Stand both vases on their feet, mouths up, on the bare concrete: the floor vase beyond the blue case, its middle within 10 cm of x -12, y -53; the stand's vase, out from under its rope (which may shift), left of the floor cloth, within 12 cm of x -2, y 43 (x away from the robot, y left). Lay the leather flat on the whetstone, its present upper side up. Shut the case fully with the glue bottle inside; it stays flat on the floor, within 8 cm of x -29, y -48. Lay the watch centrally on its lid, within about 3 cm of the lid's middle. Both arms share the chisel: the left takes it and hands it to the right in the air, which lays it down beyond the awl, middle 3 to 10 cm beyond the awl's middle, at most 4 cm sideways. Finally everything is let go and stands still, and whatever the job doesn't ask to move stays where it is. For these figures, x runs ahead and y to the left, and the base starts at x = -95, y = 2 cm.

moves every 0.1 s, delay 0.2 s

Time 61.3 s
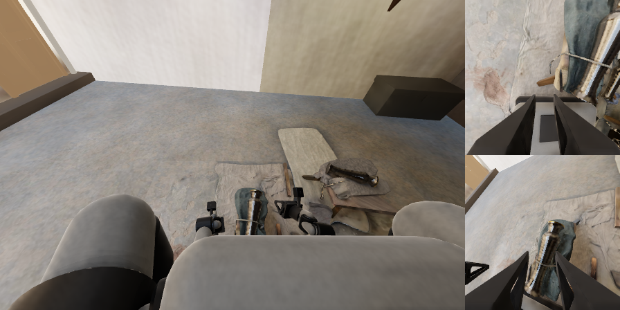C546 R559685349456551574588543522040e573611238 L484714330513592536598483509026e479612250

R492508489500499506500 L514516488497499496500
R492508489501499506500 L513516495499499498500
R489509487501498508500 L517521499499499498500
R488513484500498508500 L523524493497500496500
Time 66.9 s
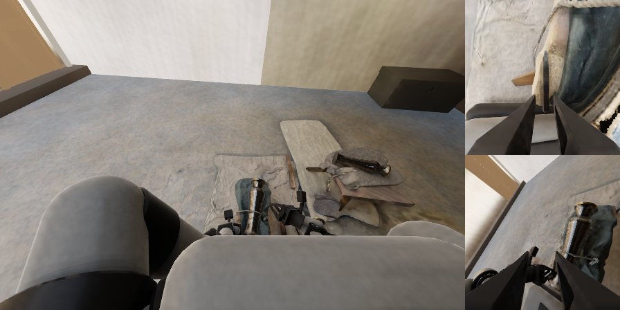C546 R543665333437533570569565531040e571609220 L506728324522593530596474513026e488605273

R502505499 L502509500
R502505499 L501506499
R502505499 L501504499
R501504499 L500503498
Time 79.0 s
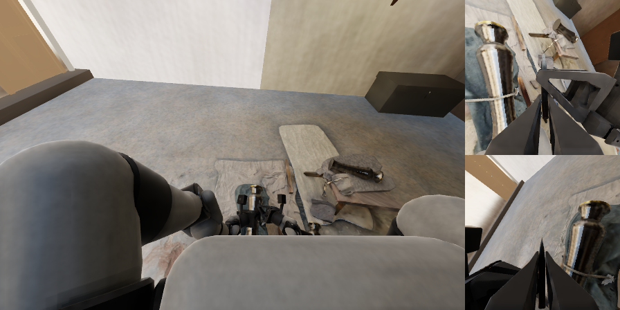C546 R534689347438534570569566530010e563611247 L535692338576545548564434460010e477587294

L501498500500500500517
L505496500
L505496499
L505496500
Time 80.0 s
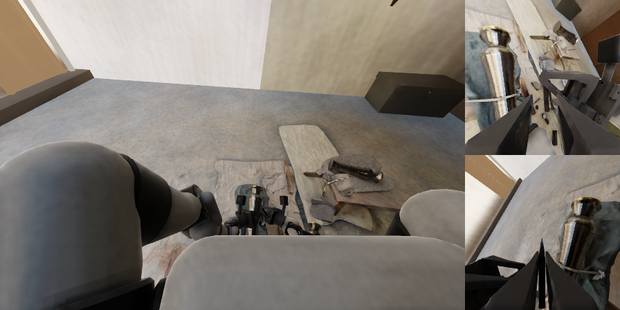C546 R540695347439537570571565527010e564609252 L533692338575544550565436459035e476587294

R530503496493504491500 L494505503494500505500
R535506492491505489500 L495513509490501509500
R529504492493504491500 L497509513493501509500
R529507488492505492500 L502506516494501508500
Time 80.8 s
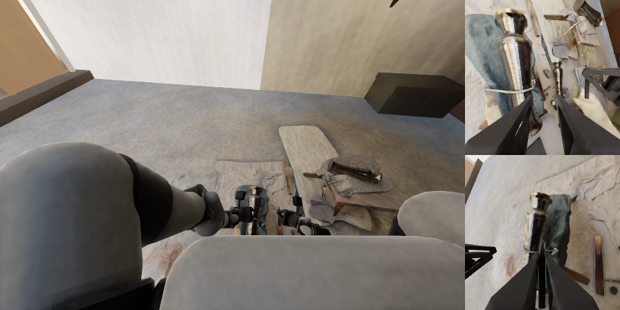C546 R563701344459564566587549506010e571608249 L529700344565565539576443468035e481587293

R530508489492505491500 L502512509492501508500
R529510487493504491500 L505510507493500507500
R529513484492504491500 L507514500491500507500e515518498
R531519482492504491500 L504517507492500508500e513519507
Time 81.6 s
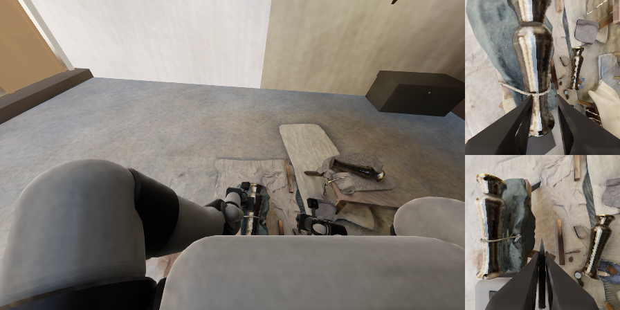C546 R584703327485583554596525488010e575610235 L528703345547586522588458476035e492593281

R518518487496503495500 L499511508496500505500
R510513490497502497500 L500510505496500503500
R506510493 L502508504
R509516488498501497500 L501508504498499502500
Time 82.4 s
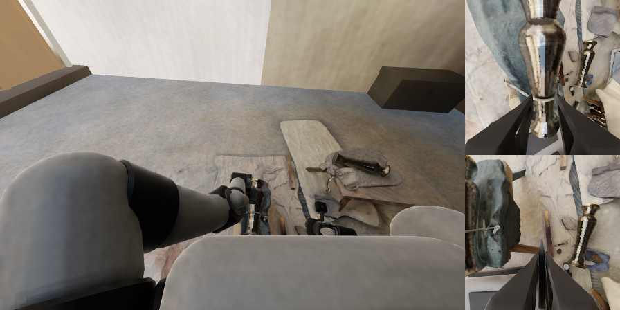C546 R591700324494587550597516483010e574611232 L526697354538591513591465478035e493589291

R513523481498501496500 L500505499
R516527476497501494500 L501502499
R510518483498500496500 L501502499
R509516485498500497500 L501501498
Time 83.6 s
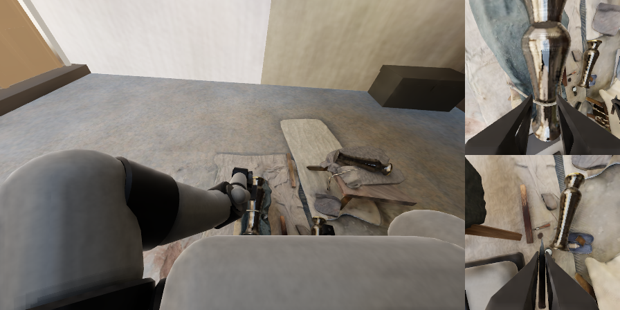C546 R604714306506591542598502481010e577609231 L528692357536592512592467479035e496585295

R501506498 L502501498
R500506498500500499500
R500506498 L501502498
R499503501 L501502497
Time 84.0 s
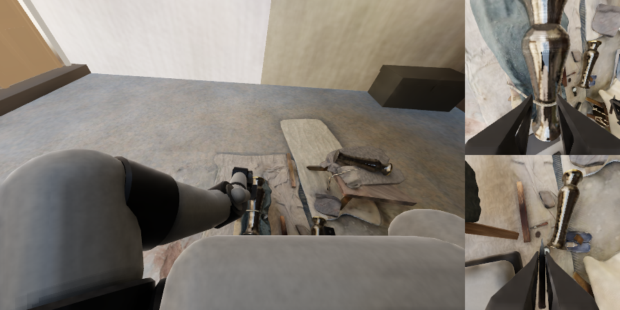C546 R605717304508591541598500481010e577609232 L528691358537592512592467479035e496585295

R499501503 L501502497
R499501503 L501502497
R499501503 L500503497
R499501502 L499503498e502503497
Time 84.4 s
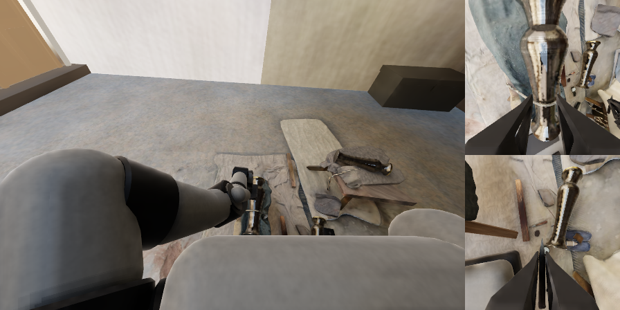C546 R606717303508591540598500481010e577609232 L529691358537592512592466479035e496585295

R499501502 L498503498e503504496
R499501502 L496504497e504502497
R499501502 L496505496e504500498
R499501502 L498504496e504499499
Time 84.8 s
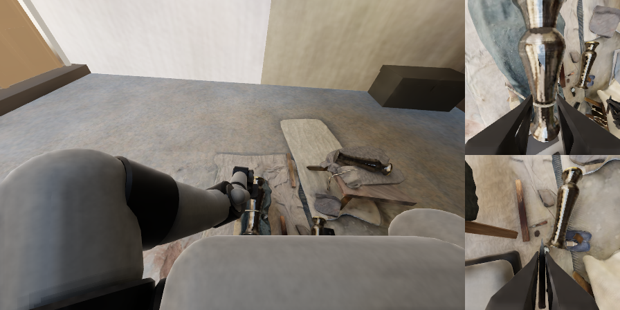C546 R606717304508591541598500481010e577609232 L529691358537592513591466478035e496585295

R499501502 L499503496e505499499
R499501502 L498503497e505499499
L504501498
L507498500
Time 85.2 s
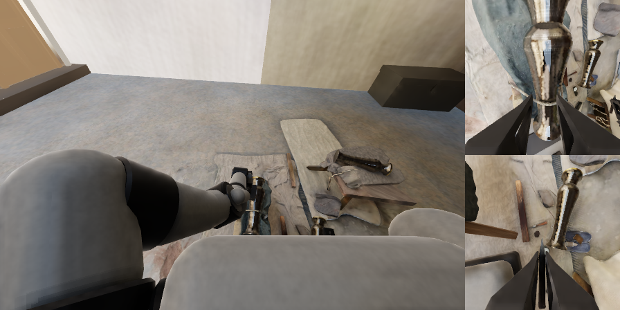C546 R606718304508591541598500481010e577609232 L527692357535593512592468479035e496586295

L505499500
L503499500
L503499500
L503499499
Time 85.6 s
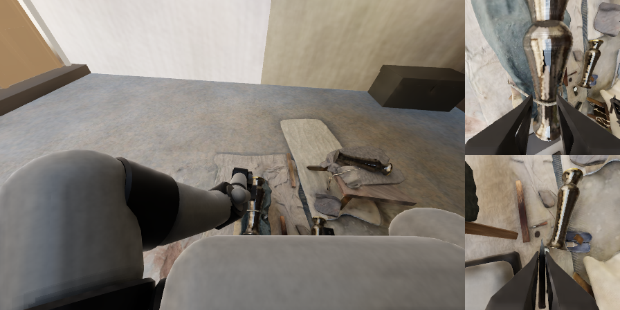C546 R605718304508591541598500481010e577609233 L527692357536593512592467479035e496586294

L503500499
L503500499
L503500499
L503500499
L503500499
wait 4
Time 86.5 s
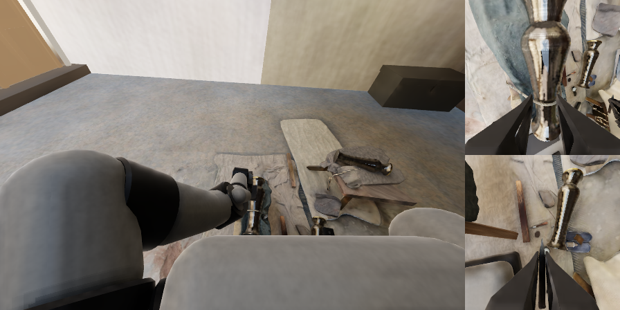C546 R605718304508591541598500481010e577609232 L528692357536592512592467479035e497586294

L505511500500500500540
L509520499501500500540
R502503497 L507519500499500500540
R506508491 L505524500498500501521
R505508491 L506526501501499501509
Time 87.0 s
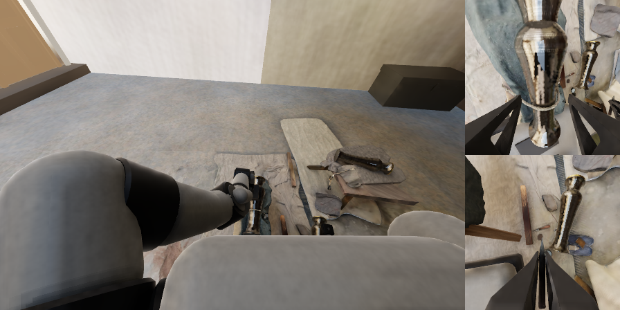C546 R600716309507590543598501483010e573612231 L527695359538592512591465479076e494589296

R504506495 L506520503499500501500
R504506495 L502513501
R503507494 L501513504
R503505494 L505516503
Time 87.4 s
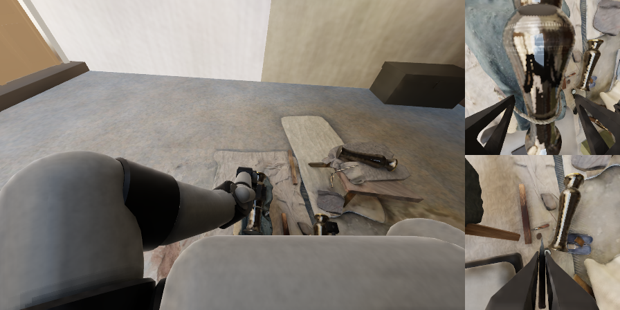C545 R603707312507590543598500482010e577609229 L532692363538592511591465480090e498587300

R504504496 L503514501
R504506495 L501515500
R503504494 L502514500
R504503497 L503514501
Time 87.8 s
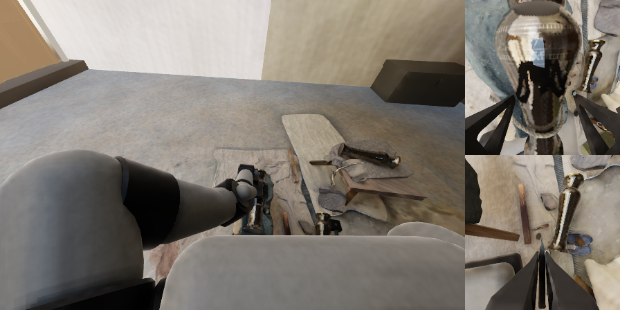C545 R604699305508590542598500482010e578606220 L535687358538592511591465479090e500583295

R503504497 L501510501
R502504495 L499508501
R503502495 L500508501
R503501497 L501509501
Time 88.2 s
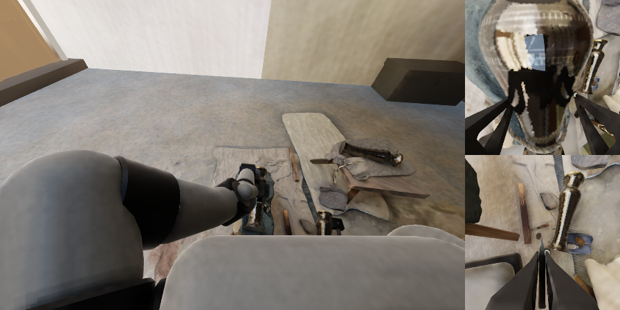C546 R601694305508590542598500481010e574605218 L534686359538592511591465478090e497582296

R503503497 L501509501
R502503496 L500509501
R503502496 L499506501
R503502496 L498503501
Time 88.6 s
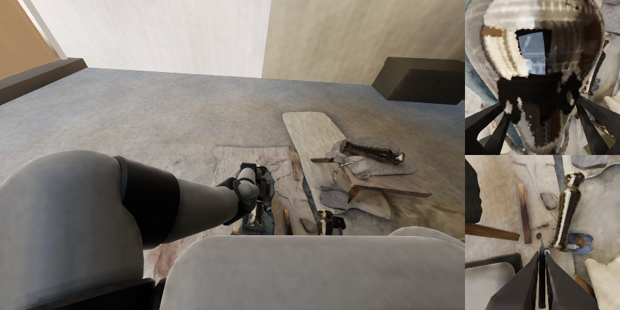C545 R603692308508590542598500481010e576606219 L536687361538592511591465479090e499583298

R503501496 L498502501
R503500496 L498501501
R503500497 L498501501
R503500497 L498501501
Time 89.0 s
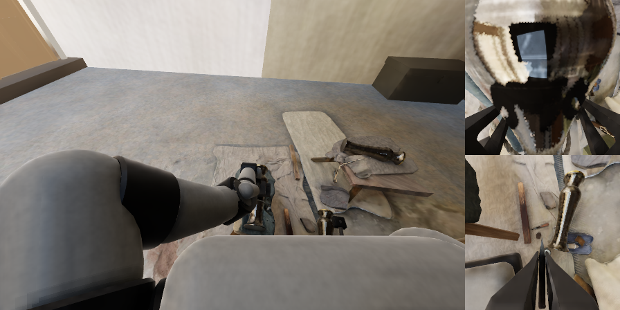C546 R602692303508590542598500481010e576606214 L536687357538592511591465479090e499584294

R502500497 L498501501
R502500497 L498501501
R502500497
R502500497
R502501497
R503501498
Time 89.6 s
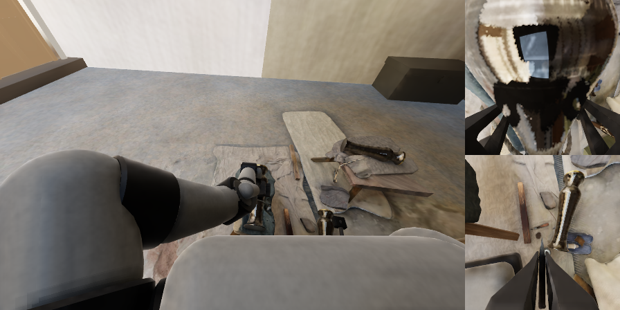C546 R602692303508590542598500481010e576606214 L535687357537592511591466479090e499584294

R502501498
R502501498
R501501498
R501501498
R501501499
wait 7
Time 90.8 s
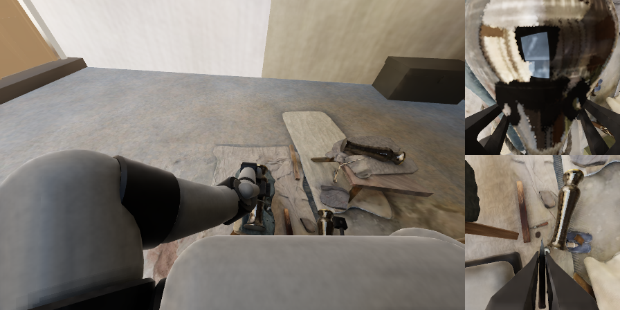C546 R603692302508591541598500481010e576606214 L535687357537592511592466479090e499584294

hold
L500501500500500501460
L500501500500500501460
L501501500500500499460
L501501500500500499460
L501501500500500500460
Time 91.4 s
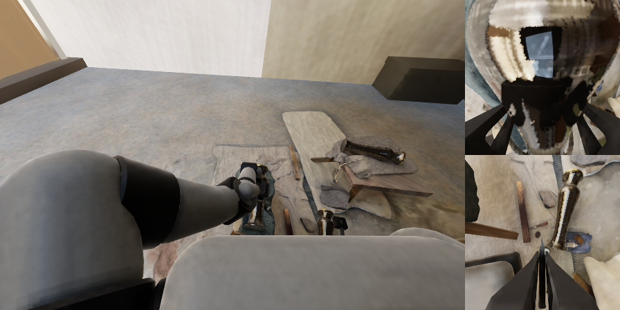C546 R603692302508591541598500481010e576606214 L535687357536593511592467479078e499584294

L502495508503500499490
L504489515506500498490
L505484522508500498490
L505479528509500498490
R497499503 L506473533509500498490e497489508
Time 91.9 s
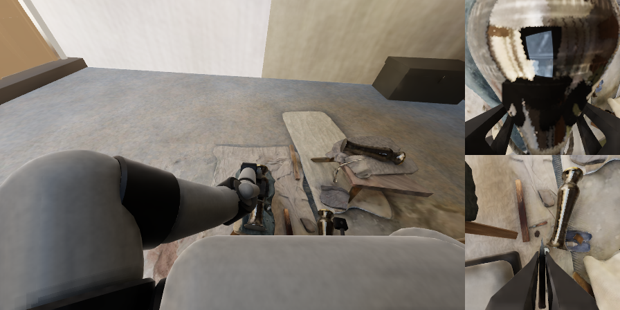C546 R603693301509591540598499480010e576606214 L535687357536592513592467478078e499584294

R497500502 L508469535509500497490e497487510
L508463542512500497490
L508460543514501498490
R499498501 L510456538515501497490
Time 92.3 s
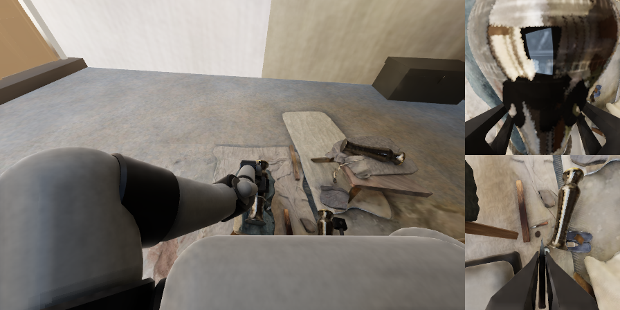C546 R603693302508591541598500480010e576606214 L536683364538591519591467477078e498583294

R500497502 L510467522511500497490
R500497502e500484508 L508473513511499495490e472493498
Re500484507 L502476504514500496490e459506488
R500496499e499487504 L491465509519499497490e464519472
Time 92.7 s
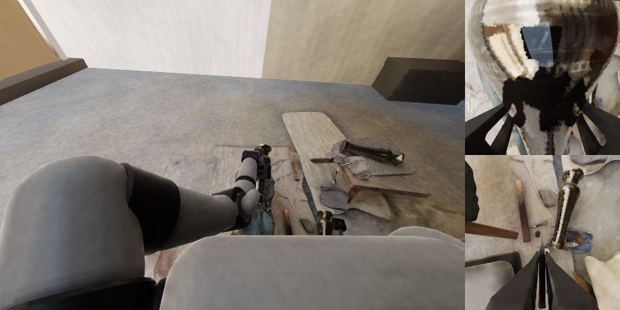C545 R603694306508591541598500480010e577605219 L540670381540585535590469470078e498588293

R501493502 L486459517523498498490
R500496503 L497462511523499496490
R500498502 L507468502521501494490
R499498502 L504471501521500494490
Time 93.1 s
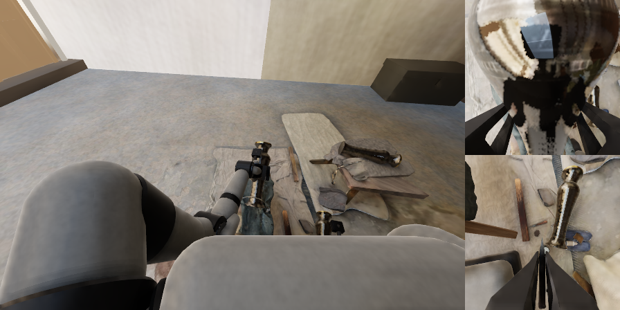C546 R604695306509591540598499480010e578602221 L538661382542573553590475464077e486595284

R499498502 L501469504522500495490
R499498502 L502465505522500496490
R500499501 L503463505523501495490
R499499501 L504463504524501495490
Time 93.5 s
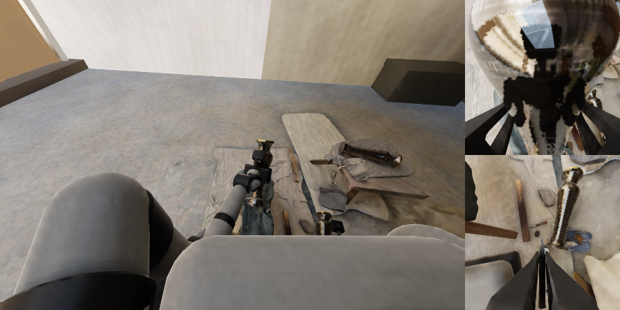C546 R605694306509591540598500480010e577602221 L539655380546555570588480458077e482602273

R499498502 L503465502523501495490
R499498502 L505465499522502495490
R499498502 L500465498523501495490
L495467497523499496490
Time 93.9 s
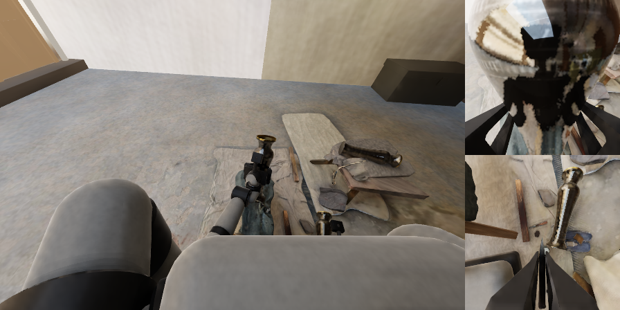C546 R605694306509591541598499480010e577602221 L538646380548531582588488454078e479605266

L481478497516495497490
L469486498510492499490
L463486499509490499490
L465482500509490499490
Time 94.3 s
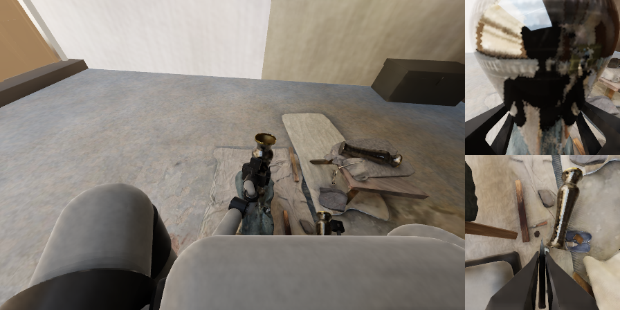C546 R605694306509591541598499480010e577602221 L534641377545511589589495455078e477606262

L467481501508491499490
L466481500508491499490
L477482501507494499490e507501489
L476484501507494499490e510501489
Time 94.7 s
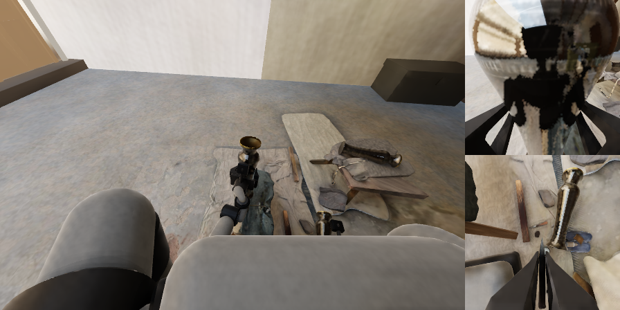C546 R604694306509591541598500480010e577602221 L519642376532506595595498468078e475608256

L475483501507493498490
L470482501508492499490
L479480503507494499490
L476483503507494499490e508500495
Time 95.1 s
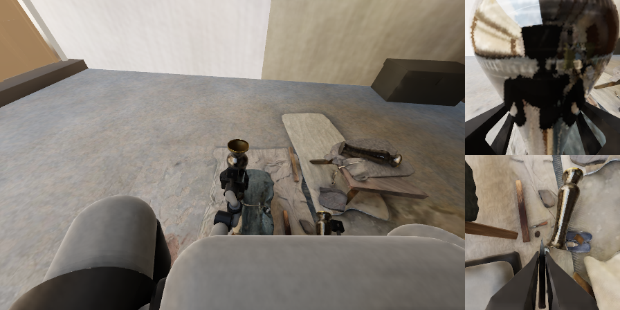C546 R604694306509591541598500480010e577602221 L507644374521504598598499479078e476609251

L472486501507494499490e509500495
L466489500507492500490
L480486502506496500490
L482488503506496499490
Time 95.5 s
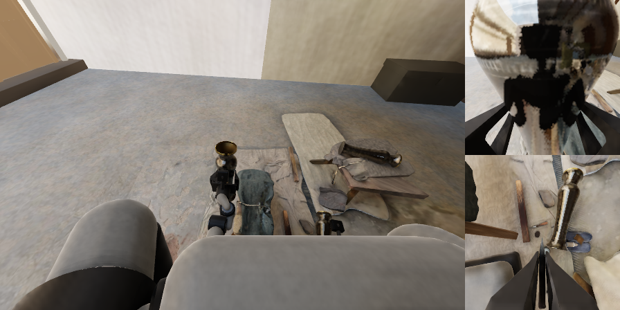C546 R604694306509591541598500480010e577602221 L494645373510501599599500490078e478609249

L475492501506495499490e506499503
L464496500506493500490e505499505
L479491502506496500490
L485492503505499499490
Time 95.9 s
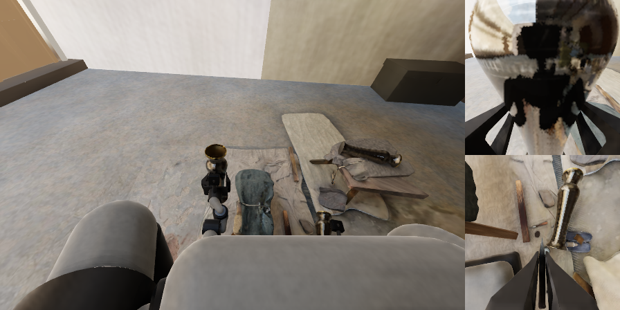C546 R604694306509591541598500480010e577602221 L482648371502499600600501498077e479609249

L478492505507498499490
L467495504507496501490
L478492504505497501490
R500505505 L483492505505499500490
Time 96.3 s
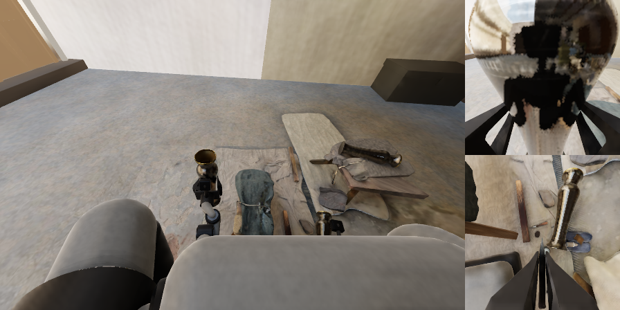C546 R604694306509591541598500480010e577602221 L472653369496498600600500504077e478609251

R500511511 L478496505506499500490
R499514514 L468502503505498501490
R500507511 L478494505505499501490
R500509513e505500516 L482492507506500502490
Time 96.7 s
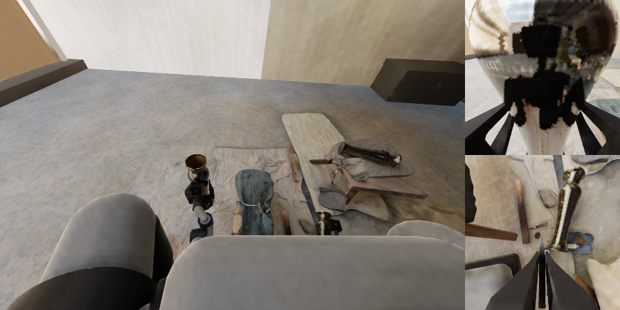C546 R604698308509591541598500480010e578603225 L462659367491497600600499509077e475608256

R500515515500499499500e504501524 L477495506507500502490
R501518517 L468501505505498501490
R505509514 L479491510505499501490
R502513516 L482494511507500502490
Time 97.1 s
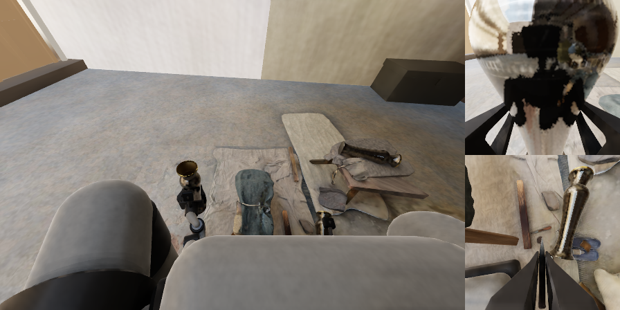C546 R603704313508591541598500481010e578605232 L452666364488497599599500512077e471606267

R500520514 L475503505506499502490
R500526515 L466511502505497501490e490528496
R501520509 L477506503504500502490e491518501
R501520510499500500500 L476505503504500503490e490518502
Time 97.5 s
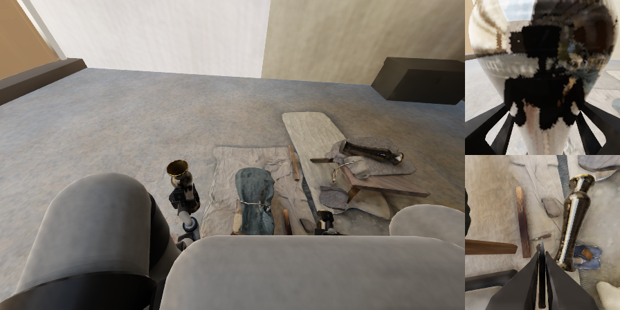C545 R603708321508590542598500482010e578610238 L443668364484495599599498516077e468608271

R501522512 L472505504505499503490
R501525516 L465507504505498503490
R499520510 L474504504504499503490e489517504
R499521509498499499500 L478508503504499503490
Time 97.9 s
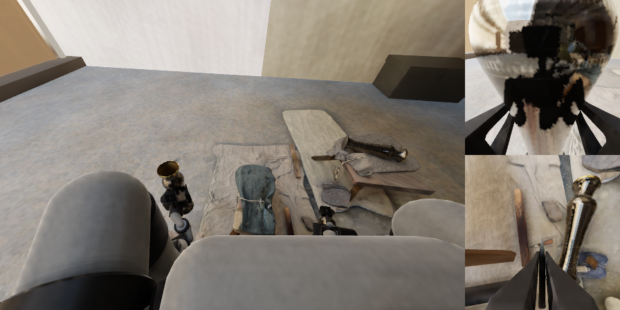C545 R606702327508590543598500482010e581605243 L436663363482495598598498518077e468603272

R500523512 L478510504503499502490
R501516510 L481504506506500503490
R501518510 L478509505505500503490
R501516505 L484504506505500503490
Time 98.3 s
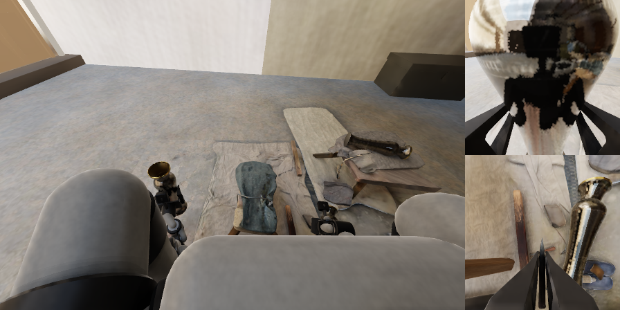C546 R604703329508590542599499484010e580607244 L426665358479495598598498521077e464604269

R503522505 L483510506505500504490
R503524510 L484515505501500502490
R503518507 L487511506504500503490
R500519508 L486513505504500503490
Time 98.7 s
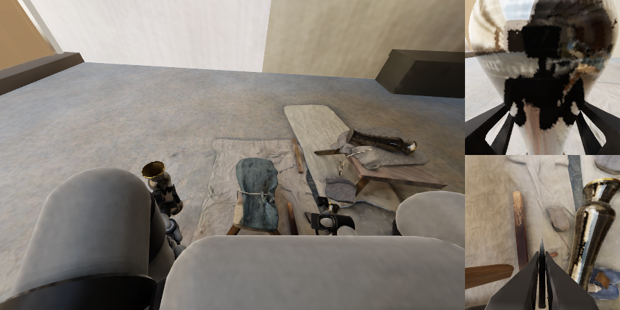C546 R602704336507590542599499484010e579611250 L420668361478495597597498522077e461608273

R502515504 L490505507506501504490
R503513498 L490499506505501504490
R503516503500500500500 L491505507505501504490
R504523504 L491513506502501502490
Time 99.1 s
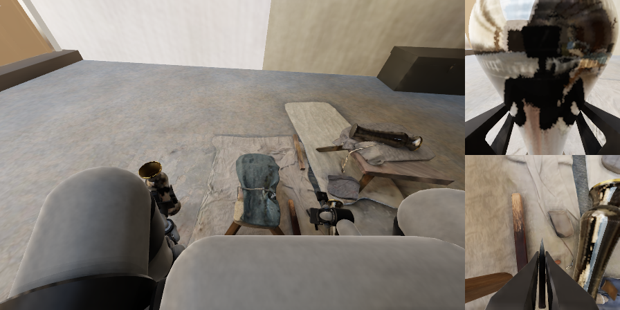C545 R601698337507590542599500485010e579608249 L417665357476495597597498523077e459605270

R504518503 L492511508505501503490
R501520506 L493515506504501503490
R502516503 L494507507506501504490
R503512497 L494498507506501504490
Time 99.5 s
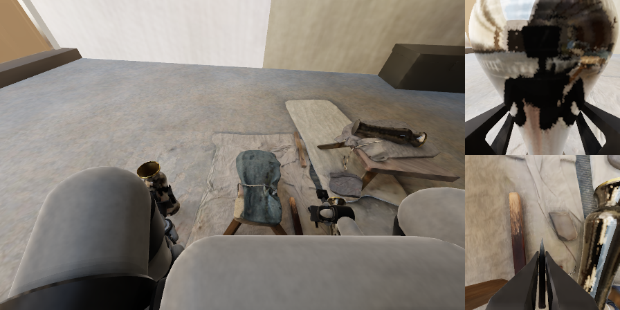C545 R602694338507590543599500485010e580606248 L417664356477496597597497523077e460603269

R504520501 L494501507505501504490
R506532503 L493507508505501504490
R504527503 L493505507504501504490
R500524505 L494503506504501503490
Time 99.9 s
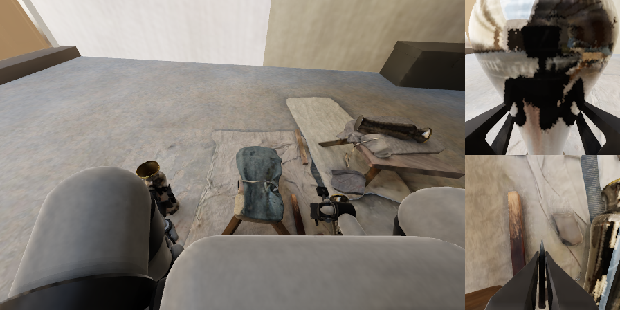C546 R601690336506590542599500485010e580603246 L415660353476495597597498524077e459600265

R500523506 L495500506504501503490
R500523505 L495498507504501503490
R499516503 L495494507504501503490
R499513502 L496495507504501503490
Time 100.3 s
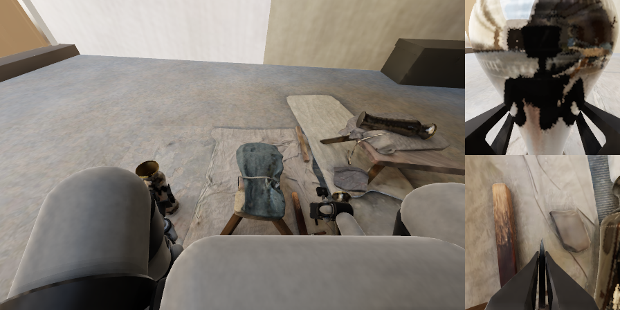C546 R603700342507591542599499484010e580609254 L416667357476494597597498524077e459607270

R500511502 L495496507504501503490
R500512501 L495498506504501503490
R500510500 L495495506504501503490
R500508500 L496497505503501503490
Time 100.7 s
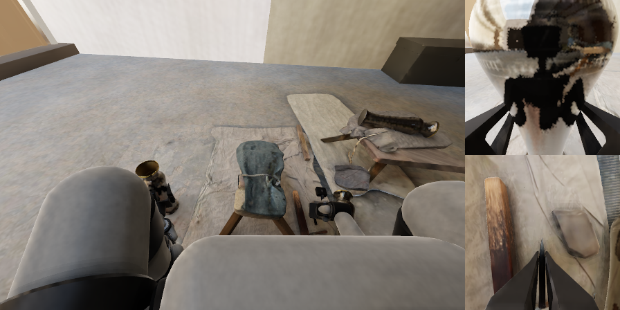C545 R603700347507590542599500484010e580608260 L416664363477493597597498523078e459606276

R500507500 L496500504502501502490
R500509499 L496503503
R501510497 L497505501
R501509498 L497506500
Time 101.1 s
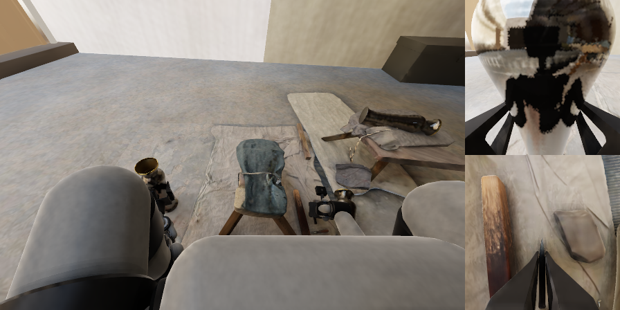C546 R602696343507590543599500484010e579605255 L415659359477490597597499523078e458603270

R501506497 L497506499
R500504497 L498505498
R500502498 L498505498
R501503497 L498504498
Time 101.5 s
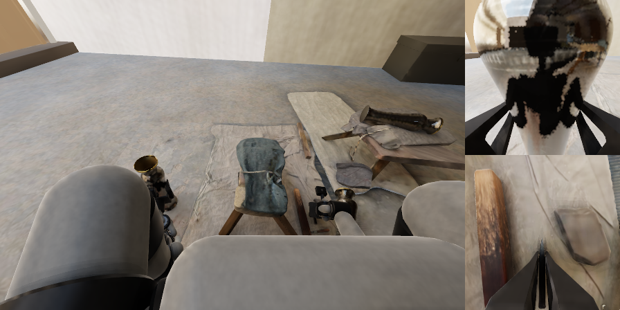C546 R605694344507590543599500484010e581603257 L417655362478488597597499522077e460601273

R501503497 L498505498
R501503496 L498505498
R501503496 L498504498
R501503496 L498505498
R501503496 L498505498
R501503496 L498505498
R501503497 L498505498
R501503497 L498505497
R500502497 L498505497
R500503496 L498505498
R501502497 L498505498
R501502498 L498505498
R501502498 L498505497
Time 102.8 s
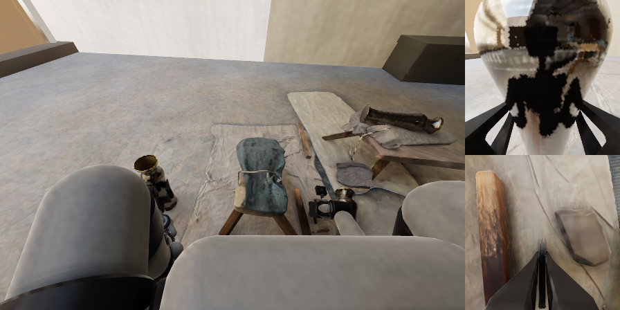C546 R605694344507590543599500484010e581603256 L417655362478488597597499522077e460601273

R501502498 L498505497
R501502497499500500514 L498505498499501500514
R501502497499500500512 L498505498499501500514
R500502499499500500508 L498505497499501500513
R500502498 L499503497
R500502498 L499503498
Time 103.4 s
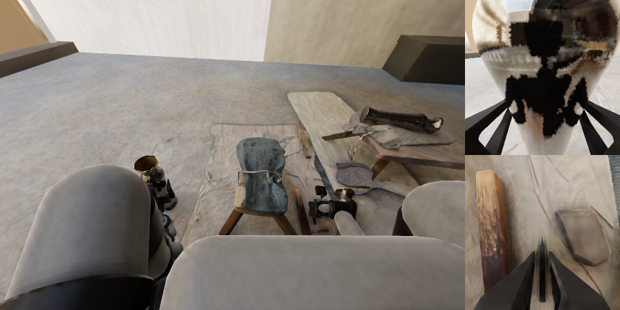C546 R605694344507590542599500484021e581603256 L417655362478489597597499522088e460601273

R500503498 L499503498
R500503498 L499503498
R499489497 L501502487502501503500
R499475496500500500500 L503500478505501504500
R501467496502501499500 L504501473504500503500
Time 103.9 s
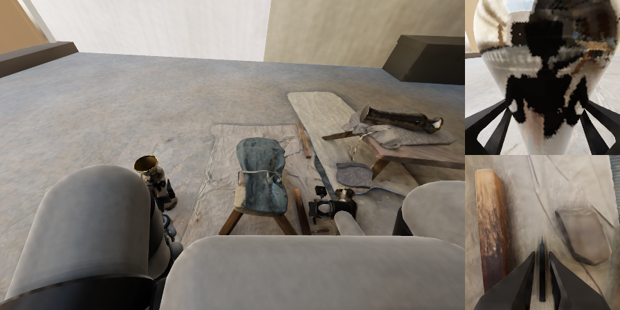C546 R604693344507591542599500484021e582604256 L417655362478488597598499522090e461602271

R505469491 L506501475
R502477489 L506503477501500501500e511511469
R505475490 L507507475e508506477
R507484493e498500492 L504503485e501503484
